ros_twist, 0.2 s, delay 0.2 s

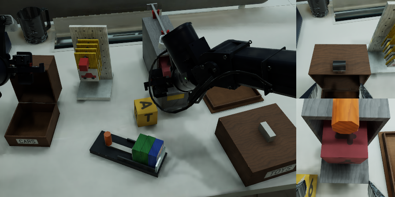R 462 -82 108, 66 7 -75, 10 -100 0, 64. L 481 258 183, 80 -15 -58, -18 -98 1, 45. Camera -37 54 602, 67 -10 -73, -14 -99 0

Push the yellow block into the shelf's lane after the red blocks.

right_twist: {linear: {x: -0.090, y: 0.130, z: -0.047}, angular: {x: -0.01, y: 0.01, z: 0.09}}
right_gripper: {position: 0.065}
left_twist: {linear: {x: 0.000, y: 0.000, z: 0.000}, angular: {x: 0.00, y: 0.00, z: 0.00}}
left_gripper: {position: 0.045}
